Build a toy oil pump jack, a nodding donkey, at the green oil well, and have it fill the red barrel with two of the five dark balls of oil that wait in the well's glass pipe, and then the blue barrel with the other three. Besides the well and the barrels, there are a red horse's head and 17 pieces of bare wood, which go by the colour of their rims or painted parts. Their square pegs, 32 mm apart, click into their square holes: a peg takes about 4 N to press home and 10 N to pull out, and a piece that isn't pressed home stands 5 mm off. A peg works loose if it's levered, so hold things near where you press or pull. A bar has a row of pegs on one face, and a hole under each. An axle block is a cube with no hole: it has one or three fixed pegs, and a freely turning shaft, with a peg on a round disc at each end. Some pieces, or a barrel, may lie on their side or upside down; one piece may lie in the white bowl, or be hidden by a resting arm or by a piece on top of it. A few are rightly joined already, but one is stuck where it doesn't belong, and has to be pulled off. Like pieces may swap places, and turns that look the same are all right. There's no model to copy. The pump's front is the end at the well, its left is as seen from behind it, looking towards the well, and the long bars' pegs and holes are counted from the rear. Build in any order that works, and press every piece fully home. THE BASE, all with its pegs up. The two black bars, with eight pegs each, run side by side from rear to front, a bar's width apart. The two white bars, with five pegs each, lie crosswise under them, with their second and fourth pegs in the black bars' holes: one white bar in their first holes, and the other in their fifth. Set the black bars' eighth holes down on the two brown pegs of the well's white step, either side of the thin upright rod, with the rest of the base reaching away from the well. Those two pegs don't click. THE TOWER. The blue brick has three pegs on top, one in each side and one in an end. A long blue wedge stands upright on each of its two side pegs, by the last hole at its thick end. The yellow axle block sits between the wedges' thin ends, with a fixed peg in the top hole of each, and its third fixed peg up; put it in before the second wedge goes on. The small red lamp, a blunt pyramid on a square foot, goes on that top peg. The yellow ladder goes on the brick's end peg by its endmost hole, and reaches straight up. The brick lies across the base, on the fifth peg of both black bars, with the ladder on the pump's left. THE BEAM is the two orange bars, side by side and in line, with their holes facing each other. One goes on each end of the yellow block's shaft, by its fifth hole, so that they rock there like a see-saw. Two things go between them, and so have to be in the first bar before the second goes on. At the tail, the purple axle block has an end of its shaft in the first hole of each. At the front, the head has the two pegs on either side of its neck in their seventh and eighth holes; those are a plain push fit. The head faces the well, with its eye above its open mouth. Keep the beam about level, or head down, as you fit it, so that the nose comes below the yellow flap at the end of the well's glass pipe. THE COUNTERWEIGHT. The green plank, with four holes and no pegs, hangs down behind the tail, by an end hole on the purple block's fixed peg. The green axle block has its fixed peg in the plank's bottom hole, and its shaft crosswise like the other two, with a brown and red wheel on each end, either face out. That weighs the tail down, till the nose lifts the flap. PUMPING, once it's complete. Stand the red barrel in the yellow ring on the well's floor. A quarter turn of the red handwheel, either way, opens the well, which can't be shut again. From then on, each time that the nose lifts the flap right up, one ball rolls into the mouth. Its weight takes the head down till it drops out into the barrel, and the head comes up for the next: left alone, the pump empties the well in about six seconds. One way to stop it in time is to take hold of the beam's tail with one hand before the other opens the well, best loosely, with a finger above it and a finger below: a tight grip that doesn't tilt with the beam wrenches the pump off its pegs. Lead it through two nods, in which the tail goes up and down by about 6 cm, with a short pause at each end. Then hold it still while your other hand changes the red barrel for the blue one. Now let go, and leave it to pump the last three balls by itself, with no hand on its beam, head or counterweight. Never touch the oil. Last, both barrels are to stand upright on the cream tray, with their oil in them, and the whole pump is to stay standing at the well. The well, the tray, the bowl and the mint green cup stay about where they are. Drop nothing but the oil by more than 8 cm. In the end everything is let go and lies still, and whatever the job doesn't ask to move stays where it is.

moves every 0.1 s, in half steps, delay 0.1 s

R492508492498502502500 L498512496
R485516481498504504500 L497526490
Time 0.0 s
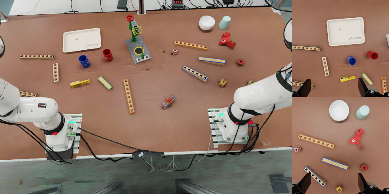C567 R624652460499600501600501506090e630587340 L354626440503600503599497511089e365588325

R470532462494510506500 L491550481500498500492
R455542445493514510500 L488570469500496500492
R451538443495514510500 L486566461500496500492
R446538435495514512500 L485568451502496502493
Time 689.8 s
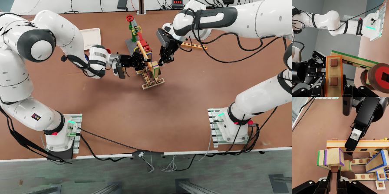C567 R517698384457584467470521593013e618586328 L505697387598491485506598481032e395603347

R472506492497502512490 L512504507
R473504490498504508490 L512504507
R472504492500502506490 L512504507
R472502492 L512504507
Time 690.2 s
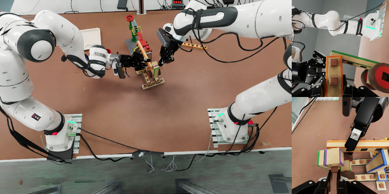C567 R517698384455583466471522593013e618586328 L505697387598491485506598481032e395603347

R472502492500500504490 L512504507
R470502492 L512504507
R466502492 L516504507
R461502490 L519504509
R457502487 L523504511
R453502487 L527504512
R451502485 L527504512
R451502485 L527504512
R451502485 L527504512
R451502485 L527504512
R453502487 L525504512
R457502487 L523504509
R466502492 L516504507
R474502494 L510504505
R478502495 L508504504
R484502497 L502504502
R490502499 L498504500
R496502502 L494504500
R500502504 L492504498
R502502504 L490504497
R504502504 L488504497
R504502504 L488504497
R504502504 L488504497
R504502504 L488504497
R504502504 L488504497
R504502504 L488504497
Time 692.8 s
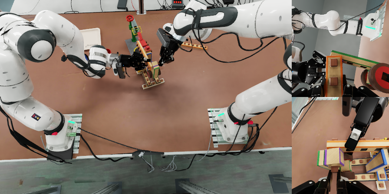C567 R517698384456583466471522593013e618586328 L505697387598491485506598481032e395603347

R504502504 L488504497
R504502504 L488504497
R504502504 L488504497
R504502504 L488506497
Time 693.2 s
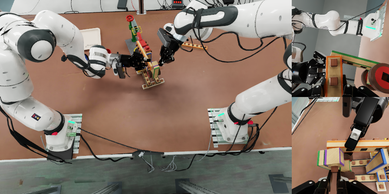C567 R518698384454582466470522593013e618586328 L505697387598490485507598481032e395603347

R504502502 L488506497
R504502502 L488506497
R504502502 L488506497
R504502502 L488506497
R504502502500500500514 L488506497
R504502502500500500512 L488506497
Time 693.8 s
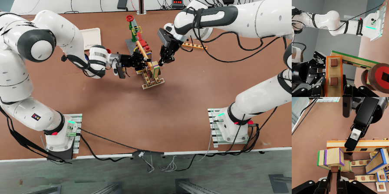C567 R518698384454582466470522593013e618586328 L505697387598490485507598481032e395603347

R504502502500500498512 L488506497
R502504500500500498505 L490504497
R497508484 L492502502
R493512476498494498500 L492502504
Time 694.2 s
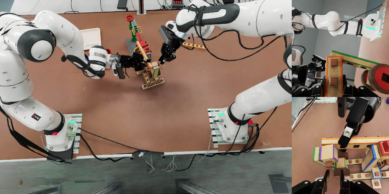C567 R519697388452582468472520594025e618586329 L504698386598490485507598481032e395603347

R493512476498494498500 L492502504
R497510480 L492502504
R499510486 L492502504
R502508494 L494502504
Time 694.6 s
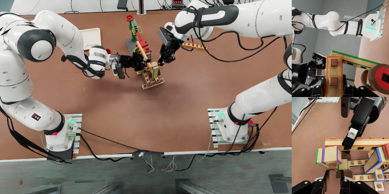C567 R518698385453582466470521593025e618586328 L504698386598490485507598481032e395603347

R502504498 L494502502
R504494504
R508486508
R517466515
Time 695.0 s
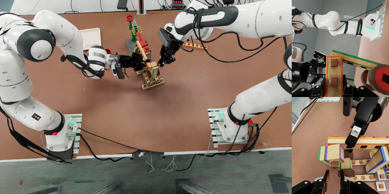C567 R518698384454582466469521593025e618586328 L503698387598490485507598481032e395603347

R525448523
R534432530
R540424534
R542424533
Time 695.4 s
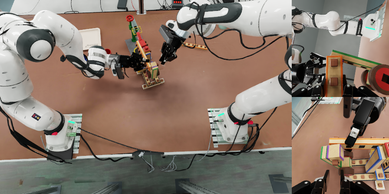C567 R520693386453581464469522592025e619586327 L503698387598491485507598481032e395603347

R544428533
R539440526
R533452524
R523470517500504496500
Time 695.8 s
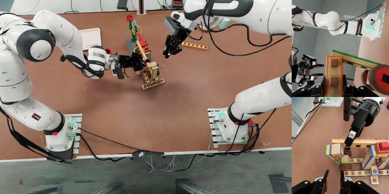C567 R525684390453581465468521592025e622585323 L503698387598491485506598481032e395603347

R517482513500504496500
R514490509500504494500
R512492509500504494500
R512492509500504494500
R512490509500504494500
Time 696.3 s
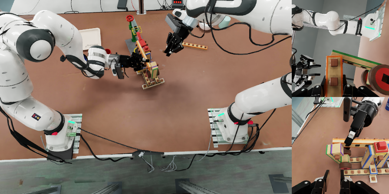C567 R526682391453581465468521592025e622585322 L503698387598491485506598481032e395603347

R510490507
R506492504
R504494502
hold
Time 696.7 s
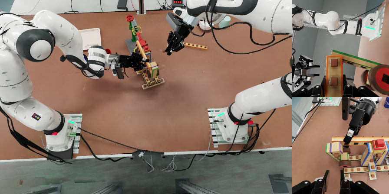C567 R527681392454582466470522593025e622585322 L503698387598491485506598481032e395603347

hold
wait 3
R508510508
R515516517500502496500
R532532536502506492509
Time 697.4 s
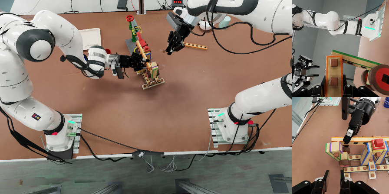C567 R528680392454582466470522593025e622585321 L503698387598491485506598481032e395603347

R545544551503508488509
R539546550503508488508
R539554556503510488509
R538562562503510488508
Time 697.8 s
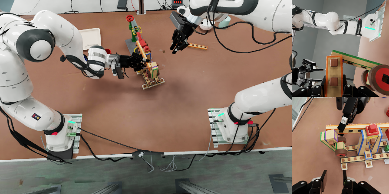C567 R535684397459586469475522594034e622585322 L503698387598491485506598481032e395603347

R540568568503510488508
R542570573503510488509
R544572575503512488508
R542570575503512488508
